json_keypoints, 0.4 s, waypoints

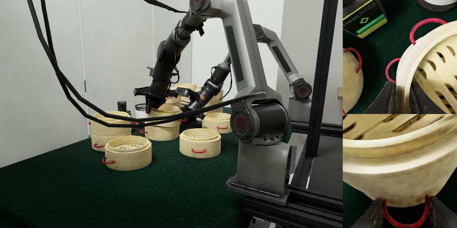R 389 -44 28, 31 71 -63, 91 -42 -2, 43. L 433 76 109, 48 -11 -87, -43 -89 -12, 14. Camera -106 773 289, 53 -82 -22, -84 -54 0
{"right": {"points": [351.7, -129.1, 104.0, 360.8, -31.1, 28.5, 417.6, -57.2, 27.4]}, "left": {"points": [375.9, 90.0, 213.5, 426.0, 61.2, 106.9, 440.8, 91.6, 111.1]}}

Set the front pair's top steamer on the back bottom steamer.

{"right": {"points": [351.6, -129.0, 103.9, 380.1, -40.0, 28.1, 398.3, -48.3, 27.7]}, "left": {"points": [394.4, 93.6, 209.7, 443.9, 71.8, 102.1, 452.8, 89.5, 104.5]}}
